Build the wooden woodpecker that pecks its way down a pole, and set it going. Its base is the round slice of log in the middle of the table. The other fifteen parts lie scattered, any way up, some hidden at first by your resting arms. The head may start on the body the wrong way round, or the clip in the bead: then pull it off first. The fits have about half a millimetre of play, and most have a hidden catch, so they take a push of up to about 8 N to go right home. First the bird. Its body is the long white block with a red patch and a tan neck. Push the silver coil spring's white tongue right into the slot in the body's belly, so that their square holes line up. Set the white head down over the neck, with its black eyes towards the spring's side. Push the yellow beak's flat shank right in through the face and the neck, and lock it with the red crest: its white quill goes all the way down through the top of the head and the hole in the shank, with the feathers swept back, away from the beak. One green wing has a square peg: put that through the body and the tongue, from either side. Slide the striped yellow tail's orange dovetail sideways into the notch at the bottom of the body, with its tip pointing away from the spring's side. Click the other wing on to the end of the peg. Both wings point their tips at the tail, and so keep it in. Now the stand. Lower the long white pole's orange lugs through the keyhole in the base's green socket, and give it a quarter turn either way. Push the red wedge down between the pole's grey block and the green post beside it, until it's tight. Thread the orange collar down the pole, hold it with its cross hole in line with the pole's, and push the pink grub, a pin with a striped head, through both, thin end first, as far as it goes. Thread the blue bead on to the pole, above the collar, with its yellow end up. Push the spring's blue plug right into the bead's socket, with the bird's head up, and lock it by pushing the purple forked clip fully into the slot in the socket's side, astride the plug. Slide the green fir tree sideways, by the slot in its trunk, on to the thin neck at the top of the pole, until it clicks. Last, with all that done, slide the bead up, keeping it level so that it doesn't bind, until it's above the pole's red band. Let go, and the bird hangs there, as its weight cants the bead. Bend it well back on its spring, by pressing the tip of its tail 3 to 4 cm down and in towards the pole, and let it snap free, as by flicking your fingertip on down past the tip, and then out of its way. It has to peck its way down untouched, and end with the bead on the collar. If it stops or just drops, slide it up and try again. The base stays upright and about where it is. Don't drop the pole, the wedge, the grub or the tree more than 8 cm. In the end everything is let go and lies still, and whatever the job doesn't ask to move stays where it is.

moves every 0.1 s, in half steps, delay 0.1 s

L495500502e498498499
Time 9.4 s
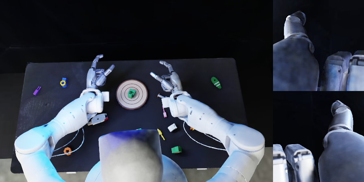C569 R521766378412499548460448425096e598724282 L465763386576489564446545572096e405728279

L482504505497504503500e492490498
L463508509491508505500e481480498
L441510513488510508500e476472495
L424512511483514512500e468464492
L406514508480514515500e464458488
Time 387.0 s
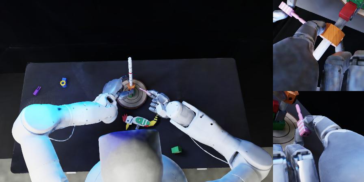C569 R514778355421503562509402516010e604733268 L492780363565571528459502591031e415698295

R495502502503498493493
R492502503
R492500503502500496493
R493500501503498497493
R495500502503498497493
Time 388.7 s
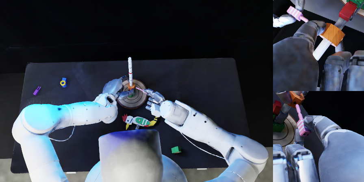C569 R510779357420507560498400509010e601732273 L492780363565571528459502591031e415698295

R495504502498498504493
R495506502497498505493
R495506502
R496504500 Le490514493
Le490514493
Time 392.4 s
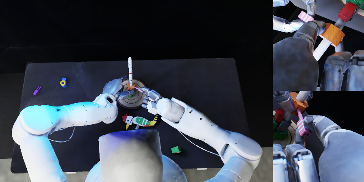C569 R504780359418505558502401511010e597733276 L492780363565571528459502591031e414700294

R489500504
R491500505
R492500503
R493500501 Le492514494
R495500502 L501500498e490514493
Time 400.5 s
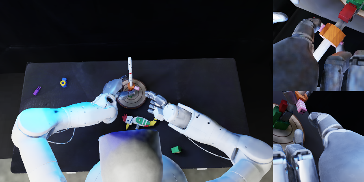C569 R511779353418504557499400507025e605728272 L492780363565571527459502591045e411703292

R506490501519496493500e503514484
R507488499522496490500e505514480
R510486498525496489500e504516478
R512484499527496488500e505516474
R512480497530498487500e506516472
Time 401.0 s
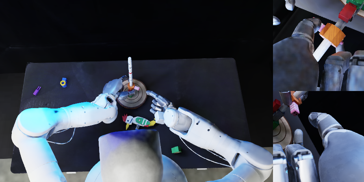C569 R513775353416500555491402485025e606732266 L492780363565571527459502591045e411703292

R515478496533498485500e505516469
R520476496534496483500e506516468
R520474494534498483500e507514466
R520474489535498481500e508514464
R521472488537498477500e506512463
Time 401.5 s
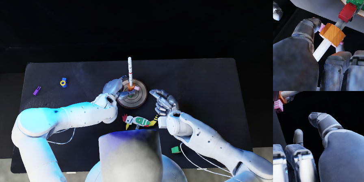C569 R518768351415496552477414454025e608736258 L492780363565571527459502591045e411703292

R522470486537498477500e508510464
R521470483535498476500e509508462
R520472481536498475500e506506463
R518474480536498475500e508504464
R517474477534498474500e508502464
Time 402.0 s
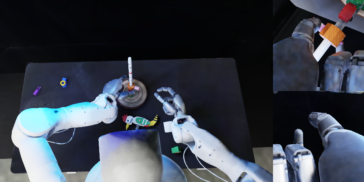C569 R524760347413498549461443428025e610738248 L492780363565571527459502591045e411703292

R516474474532498473500e508500464
R514478475532498473500e506498468
R512480475530496474500e505498469
R509482476527496475500e506496472
R506488477524498476500e505496476
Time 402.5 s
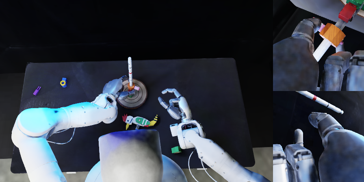C569 R527753340412505547453479414025e611738239 L492780363565571527459502591045e411703292

R506490477523498480500e504496478
R503492479519496482500e505496480
R501492483516496483500e503496484
R502494486513498486500e502496486
R502498490507500490500e502496490
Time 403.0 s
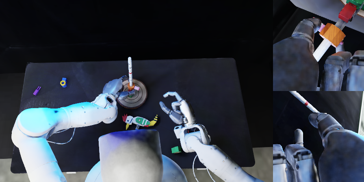C569 R528750335412512547454504412025e612737234 L492780363565571527459502591045e411703292

R501500494504500495500e503498495
Re501500498
hold
hold
hold
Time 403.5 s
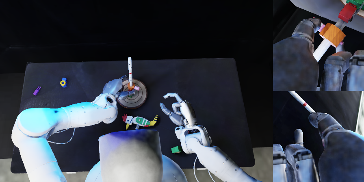C569 R528749334413513547454508412025e612737232 L492780363565571527459502591045e411703292

hold
R495504497499498497500e498502499
R482510492496492494500e493510497
R465520484493488490500e486520492
R453530478493486486500e477530487
R448540474491484481500e470536484
R449552472488484474500e464538479
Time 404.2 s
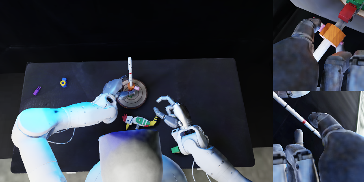C569 R520755330410524537464508407025e609742230 L492780363565571527459502591045e411703292

R455562473486486469500e458540476
R467570476486490463500e453540474
R482574481484496458500e449538472
R500576485482500457500e447534471
R517576488482504457500e449530472
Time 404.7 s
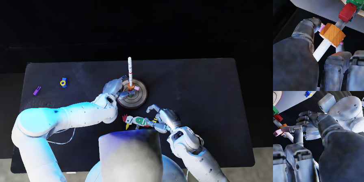C569 R512774323422559523475505403025e597752224 L492780363565571527459502591045e411703292

R527570490484508458500e451526473
R535560492485510460500e456520476
R536548493486512467500e463514481
R532534493491510476500e474510486
R520518496495506487500e484506491
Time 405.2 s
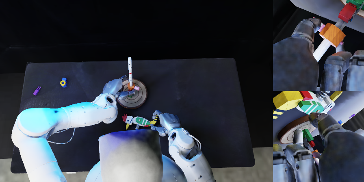C569 R520791321450585518469502405025e586758217 L492780363565571527459502591045e411703292

R505506498e495502497
hold
hold
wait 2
L493492497
L484482492
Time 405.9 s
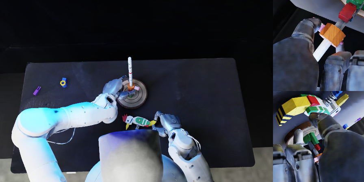C569 R521792320454587518467502406025e584758216 L491780363565571527459502591045e411702292

L481480493
L481480493
L482480492
L488490497
L496498500
